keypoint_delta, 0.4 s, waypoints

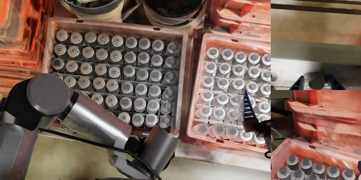R 316 791 137, -18 27 94, 98 -2 20, 101. L 46 1004 12, 4 100 7, -100 4 7, 28. Camera 1020, 0 98 18, 100 0 0

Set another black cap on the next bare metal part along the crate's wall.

L500500500528499498472501502
